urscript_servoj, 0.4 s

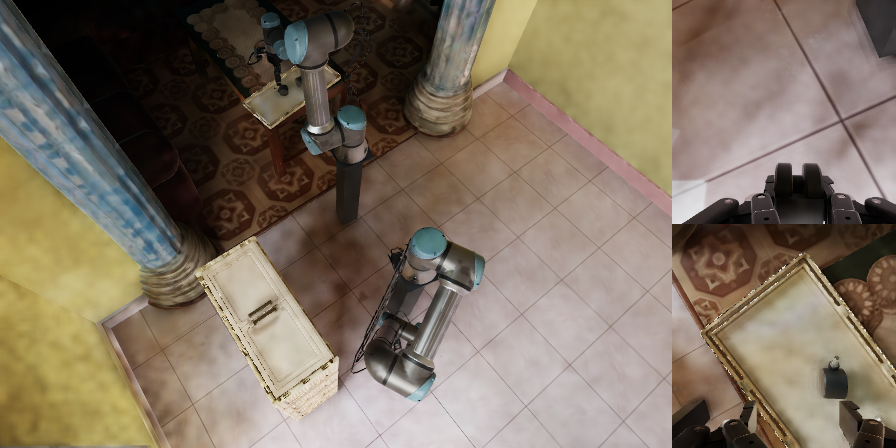R joints 2 -81 121 -130 -90 110, 151 -762 681, 1 0 -100, -30 -95 0, 72. L joints 127 21 106 -210 -111 -39, 162 472 56, 12 -35 -93, -97 17 -19, 37. Camera 540 727 2162, -19 -41 -89, -91 42 0
servoj([0.0317, -1.4138, 2.1104, -2.2657, -1.5680, 1.9153]) # right
rq_move(45) # right
servoj([2.2161, 0.3588, 1.8495, -3.6569, -1.9393, -0.6873]) # left
rq_move(148) # left

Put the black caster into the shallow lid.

servoj([2.2137, 0.2981, 1.9365, -3.6859, -1.9396, -0.6907]) # left
rq_move(254) # left
